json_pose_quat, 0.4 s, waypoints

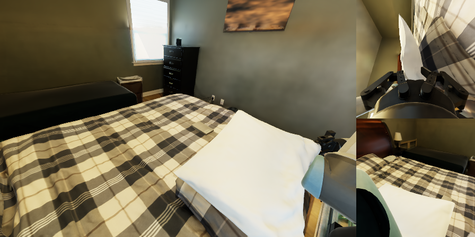R 203 -422 183, 67 73 -16, -13 -10 -99, 39. Camera 261 488 644, 65 -57 -51, -64 -77 5
{"arm": {"position": [0.203, -0.422, 0.183], "rotation": [0.608, -0.705, 0.285, -0.226], "gripper": 0.039}}

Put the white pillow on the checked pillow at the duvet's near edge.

{"arm": {"position": [0.203, -0.421, 0.182], "rotation": [0.607, -0.707, 0.284, -0.226], "gripper": 0.000}}
